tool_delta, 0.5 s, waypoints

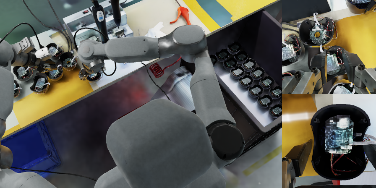R -223 1066 656, -12 97 23, 90 0 44, 77. L -380 979 656, 33 86 38, 45 20 -87, 23. Camera 1089, 0 88 47, 100 0 0

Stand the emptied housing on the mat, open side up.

R507503474500500500475 L500500500500500500499
